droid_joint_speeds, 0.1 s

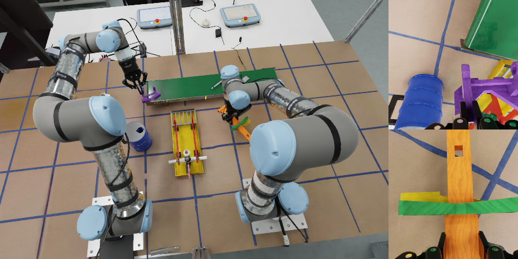R joints 93 -77 114 -113 -99 156, 430 -261 67, -25 -14 -96, -49 87 0, 38. L joints -90 -126 -63 -111 81 -16, 596 211 192, -48 -18 -86, 33 -94 1, 10. Camera -36 -11 1019, 42 -3 -91, -11 -99 -2

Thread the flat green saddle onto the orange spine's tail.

[0.00, 0.00, 0.00, 0.00, 0.00, 0.00, 1.00, -0.45, -0.16, 0.10, 0.20, -0.35, -0.53, 1.00]
